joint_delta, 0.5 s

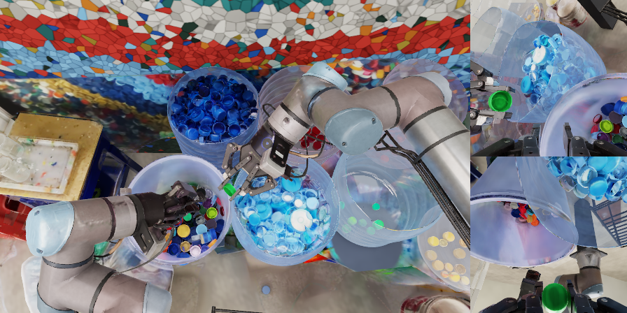R joints 96 -72 77 -67 -41 -129, 484 10 357, -39 72 -57, -85 -52 -7, 29. L joints 59 -91 114 -148 -121 -67, 483 88 327, 16 -70 -70, -38 61 -69, 29. Camera 299 41 1005, 37 -9 -92, -23 -97 0

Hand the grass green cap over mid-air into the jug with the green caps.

R514441515390361577471 L453515423702633437501
